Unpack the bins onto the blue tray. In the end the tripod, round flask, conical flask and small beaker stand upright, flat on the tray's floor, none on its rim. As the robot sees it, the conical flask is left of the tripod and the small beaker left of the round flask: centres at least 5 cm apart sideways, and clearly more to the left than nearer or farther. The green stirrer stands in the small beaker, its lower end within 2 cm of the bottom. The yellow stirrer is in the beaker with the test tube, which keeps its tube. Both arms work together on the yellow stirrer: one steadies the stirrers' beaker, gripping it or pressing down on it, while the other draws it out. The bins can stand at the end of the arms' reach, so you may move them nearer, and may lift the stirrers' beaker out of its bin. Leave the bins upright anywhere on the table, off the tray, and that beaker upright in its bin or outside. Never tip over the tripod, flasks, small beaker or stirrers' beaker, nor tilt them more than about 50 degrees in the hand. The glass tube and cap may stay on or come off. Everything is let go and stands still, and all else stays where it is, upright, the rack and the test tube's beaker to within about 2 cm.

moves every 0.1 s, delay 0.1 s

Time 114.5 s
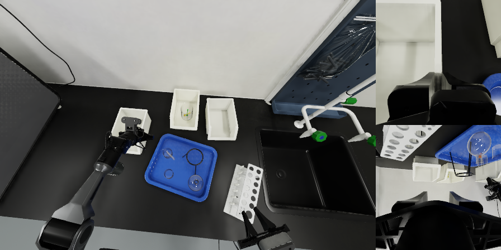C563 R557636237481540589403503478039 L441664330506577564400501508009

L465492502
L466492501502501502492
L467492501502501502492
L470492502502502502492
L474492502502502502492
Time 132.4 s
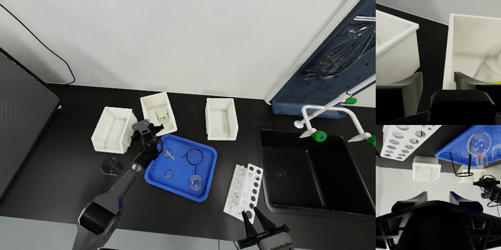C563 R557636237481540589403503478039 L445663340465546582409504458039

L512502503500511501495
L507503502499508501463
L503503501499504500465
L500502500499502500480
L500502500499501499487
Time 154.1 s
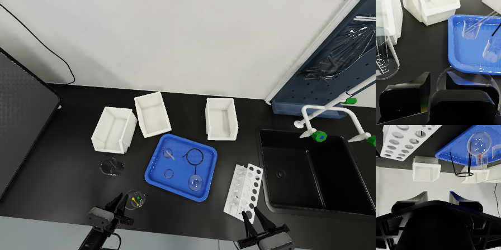C563 R557636237480540590403503477039 L437665253521548585403502524019

R470511506503492503500 L499484495
R469513508504492503509 L499481496498501503500
R466514509505491504508 L498479495497502505500
R461515510506489504500 L497477494497503507500
R459513508506489504510 L498482493496504510500
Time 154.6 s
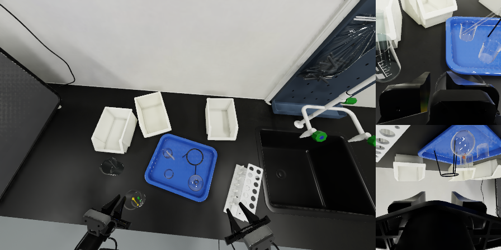C563 R543642241466535587407499464046 L437657251522551583404498526019

R458511505507490504510 L499488494495505512500
R458509503507491504505 L500491495494505513500
R458507501507493504515 L500493495493506513500
R458506500507494504515 L501494495493506512500
R459505499507495503507 L501496495493507512500
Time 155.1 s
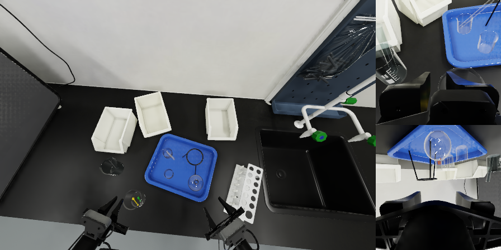C563 R524649242453529583412496452069 L437653249520559578408485535019

R459503497508495503511 L502500495493508512500
R458500497508496503510 L502501496492509512500
R457496497508496504505 L502501496492509512500
R457495496508496505507 L503501495492510511500
R456495495508496505507 L503501494492511510500
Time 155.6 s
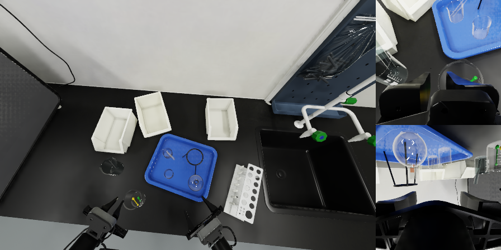C563 R507655241448524582415497447082 L439652248520568571416474548019

R456494494508496505500 L503502494492511510500
R456492494508496505500 L503502494492512509495
R456491494508496505500 L502502494492511508495
R456491493507496506500 L503502493491512507500
R456490493507496505500 L503502493492512506500
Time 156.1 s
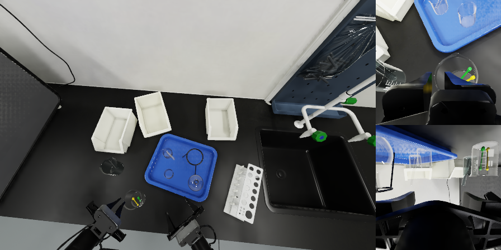C563 R489660240444519581417499444085 L441653246523575562431468564015

R456488492507496505500 L504502492492513506500
R456487492508496505500 L504502492492513505500
R456485492508496506500 L505502491492514504500
R456484491508496506500 L505503491492514504500
R458482491507496506500 L506502491493514503500
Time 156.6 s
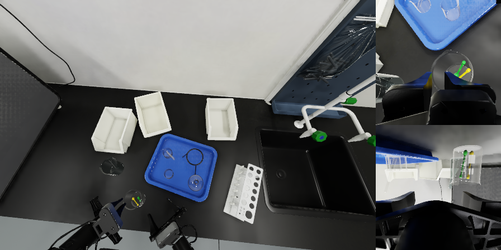C563 R471665238441514580420501441085 L443653245527581553447467578015

R471479493506496506500 L504502491493510501500
R475477493506496506500 L505502491494509500500
R476475494506497506500 L505502490494509500500
R475473493506497506500 L506502490494509500500
R478472493506497506500 L506502490493508499500
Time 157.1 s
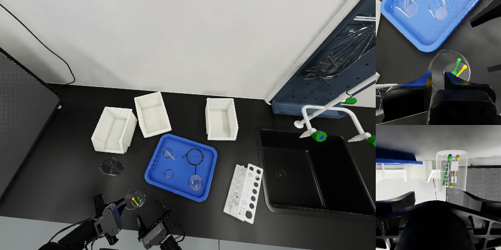C563 R460669236439512579421503439085 L444653245530583547461466585015

R482471494506497506500 L505502490493506499500
R485471494505497506500 L505502489494505498500
R489469494505497507500 L505502489494504498500
R493468494504497507500 L507501488493510498500
R495467495504497506500 L509501487493516499500
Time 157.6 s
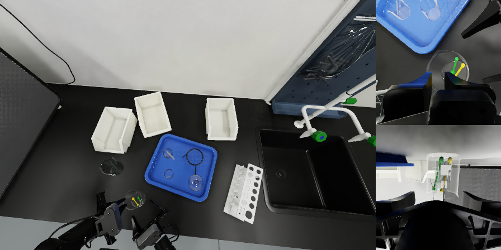C563 R455671236439511578422504438085 L444654244533584543468467589015

R496466495504497506500 L511501485493522498500
R496466495504497507500 L513501484493524497500
R496466495504497507500 L513500484494523496500
R496469495504498506500 L513500484495522495500
R497476496503498504500 L511499485494515495500
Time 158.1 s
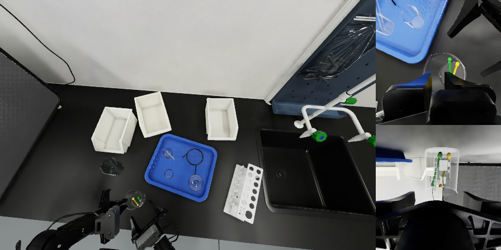C563 R455666235437507578422502437085 L445654243541586532496467594015

R498486497502499502500 L511499485494509495500
R499494498 L510498485493504495500
L510499485493502495500
L510499485492502495500
L510498485492502495500
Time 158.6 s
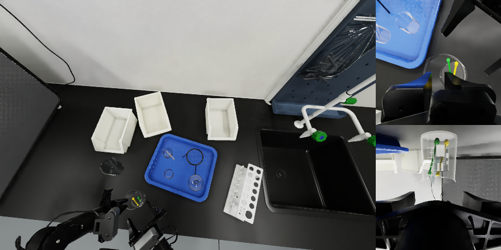C563 R454662235437504577423502437085 L446654242543585529502467594015

L508499486493502495500
L506500489495501497500
L503500493497501498500
L502500496
L501500497
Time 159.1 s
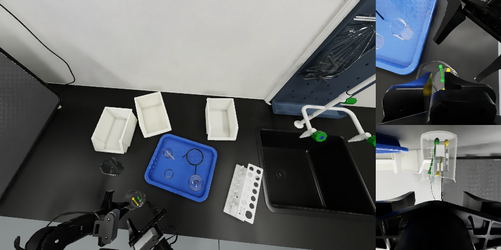C563 R454662235437504577423502436085 L448654239547585524502472596015

hold
hold
hold
R499515501
R497530501501499501500
R491535507
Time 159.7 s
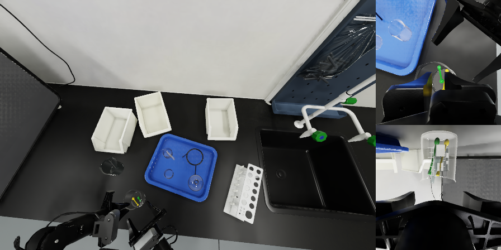C563 R454665235437503577423502437085 L448654239547585523502472596015

R486532513
R489519513
R491510516499501502500
R491507516
R493507513
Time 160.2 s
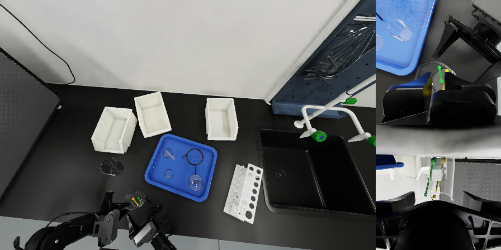C563 R449672239436501576424502436085 L448654239547585524502472596015

R494508512
R494508512
R494508512
R496507510
R496507509
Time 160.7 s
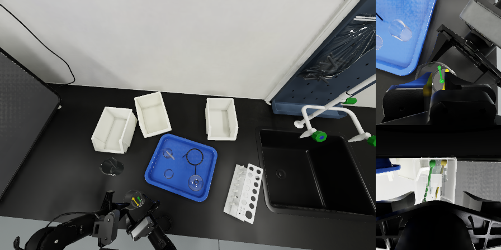C563 R446673242436501577423501436085 L448654239547585524502472596015

R496506509
R495506510
R496506509
R499505507
R500505505
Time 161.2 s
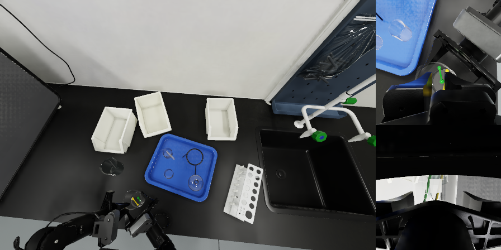C563 R444674244436501577423500436085 L448654239547585524502472596015

R501504504
R501504504
R501504504499500499495
R501504504499500499495
R501503503499500499495
R500501501500500500495
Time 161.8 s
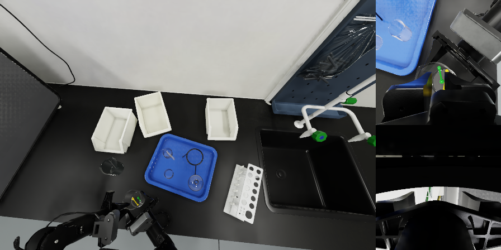C563 R444675245436502577423501436080 L448654239547585524502472596015

R500500500500500500495
R500500500500500500495
R500500500500500500495
R500499500500500500495
R500500500500500500495
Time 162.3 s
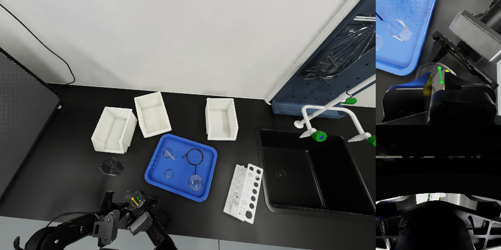C563 R444675245436503577423501436075 L448654239547585524502472596015

R500500500500500500507
R500499500500497500500
R500499500500493500500
R500500500500489500500
R501500499500486500500
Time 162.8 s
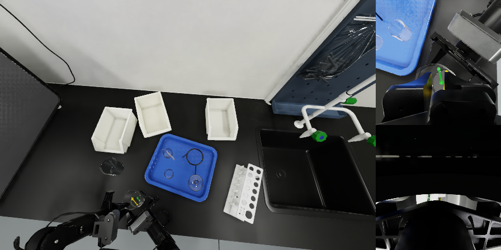C563 R443675246431502572428502431075 L448654239547585524502472596015

R501500498500483500500
R501500498500480499500
R501500498500479499500
R502500497500479499500
R502500497500481500500
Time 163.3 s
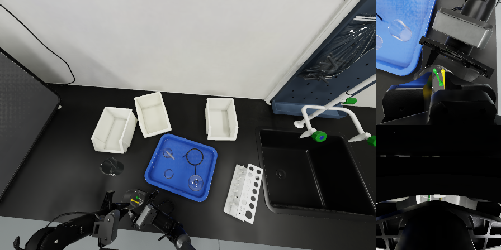C563 R443675246413502550450502413075 L448654239547585524502472596015

R502500497500483500500
R502499498499486501500
R501499500499489501500
R501500501499494501500
R501500502
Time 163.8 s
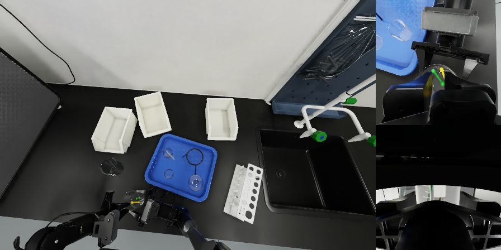C563 R444675245404503529471504404075 L448654239547585524502472596015

R501499503498502502500
R501499504497503502500
R501500505498503502500
R501500504498503502500
R501499504498502501500
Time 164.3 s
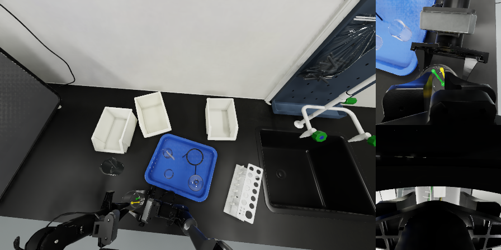C563 R444675245404502529471503404075 L448654239547585524502472596015

R501499502
hold
hold
hold
hold
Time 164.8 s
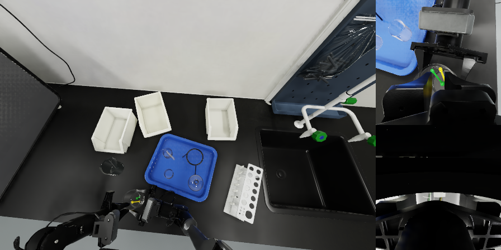C563 R444675246405502530470502405075 L448654239547585524502472596015

hold
L500505501497499502500
L500509503493499504500
L499514504490498505500
L498517506489498506500
L497518507488498507500
L497518507488498508500
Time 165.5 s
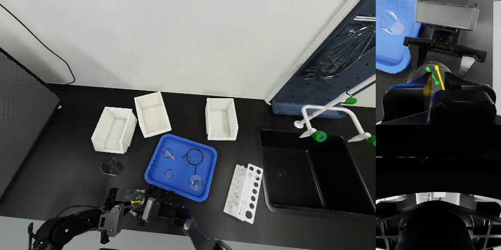C563 R444675246405503530470502405075 L448659240542590514501484599015

L497519507488498508500
L497520505488498508500
L497522504488499508500
L497524504488499508500
L498523502491500507500
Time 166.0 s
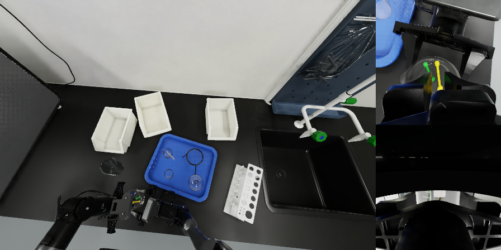C563 R444675245405503530470502405075 L448668243534594499498502600015

L499520501494500506500
L499516501497500504500
L498510500499500503500
L498509498499501503500
L498509497499501503500
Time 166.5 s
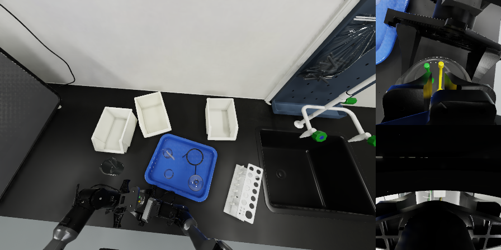C563 R444675245405503530470502405075 L448674244531595494497507600015

L498510497
L498510497
L499510497
L500510496
L500508495
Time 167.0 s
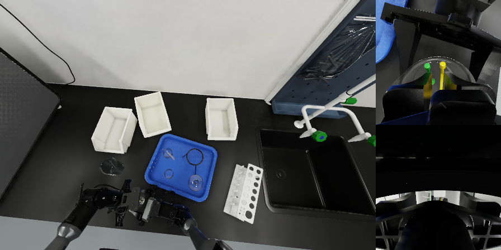C563 R444675246405503531469501405075 L449677244530595495496506600015

L500506494499502502500
R498500499 L500505494498503501500
R498500499 L500504494498503501500
L500504494498503501495
L500504494498502501495
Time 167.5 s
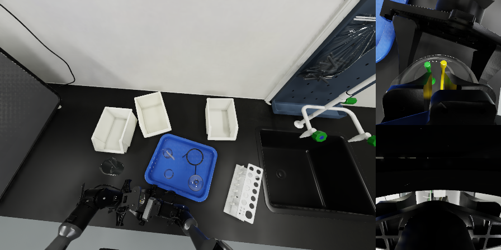C563 R444675246405503531469501405075 L448678245530595496496506600013

L500504493498503501495
L500503492498503501495
L500503492497503501495
L501503491497503501495
L501503491497502501500
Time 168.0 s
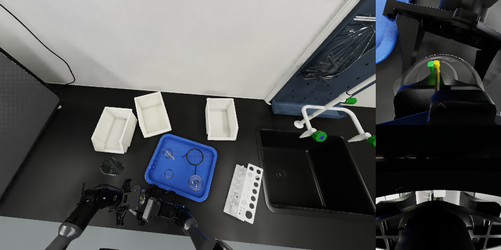C563 R444675246405503531469501405075 L448678245530595497496505600002

L501502491497502501500
L501502491497502501500
L501502492497502501507
L501502492497502501500
L501502492497502501500
L501502492497502501500
L501502492497502501500
L501502492497502501500
L501502492497502501500
L501502492497502501500
L500489495500499500500
L499475499502496499500
L500459502504490499500
L502445509508485499500
L508442513511481500500
L511444514512479502500
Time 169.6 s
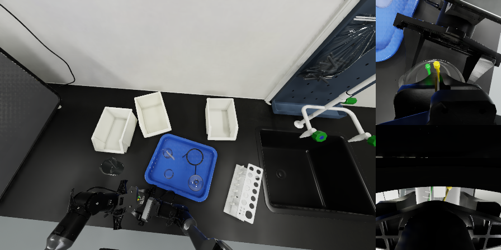C563 R443675245405503530470502405075 L450665245531595503485502599002

R503500501 L505453513511477504500
R503500501 L498459513512476504500
R502500502 L491463515514475502500
R502500501 L486464517515476501500
R502500501 L481464522516476500500
